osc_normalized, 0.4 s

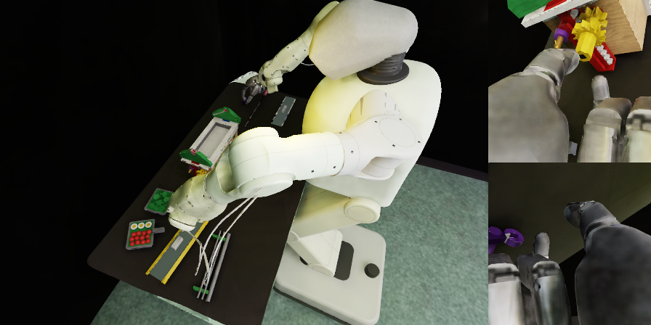R 518 -367 55, 25 42 -87, -53 81 24, 30, tips -32 -77 200, -28 -112 199, -15 -76 100, 4 -80 92, 22 -87 79. L 491 242 104, 29 -95 -12, -16 7 -98, 26, tips -33 87 194, -32 120 193, -12 79 98, 5 80 91, 24 86 80. Camera 148 690 863, 22 -61 -76, -94 -34 0

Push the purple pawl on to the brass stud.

[0.063, -0.160, 0.047, -0.198, -0.045, 0.079, 0.32, 0.000, 0.000, 0.000, 0.000, 0.000, 0.000, 0.000, 0.000, 0.000, 0.000, 0.000, 0.000, 0.000, 0.000, 0.000, 0.000, 0.000, 0.000, 0.000, 0.000, 0.000, 0.40, 0.000, 0.000, 0.000, 0.000, 0.000, 0.000, 0.000, 0.000, 0.000, 0.000, 0.000, 0.000, 0.000, 0.000, 0.000]
